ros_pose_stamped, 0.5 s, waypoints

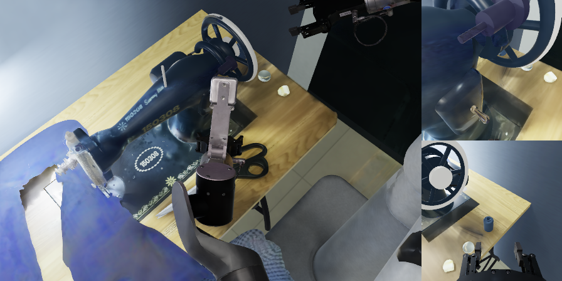R 419 -118 113, 65 60 -47, 68 -73 1, 51. L 370 147 12, 50 -56 -67, -75 -67 0, 1. Camera 93 433 783, 33 -31 -89, -69 -73 0
right_pose: {position: {x: 0.4191, y: -0.1176, z: 0.1134}, orientation: {x: -0.798, y: -0.315, z: -0.480, w: 0.185}}
right_gripper: {position: 0.0511}
left_pose: {position: {x: 0.3696, y: 0.1473, z: 0.0115}, orientation: {x: 0.833, y: -0.373, z: 0.372, w: 0.167}}
left_gripper: {position: 0.0013}

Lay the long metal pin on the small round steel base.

right_pose: {position: {x: 0.4192, y: -0.1174, z: 0.1136}, orientation: {x: -0.798, y: -0.315, z: -0.480, w: 0.185}}
right_gripper: {position: 0.0522}
left_pose: {position: {x: 0.3464, y: 0.1318, z: 0.0426}, orientation: {x: 0.836, y: -0.372, z: 0.368, w: 0.167}}
left_gripper: {position: 0.0000}
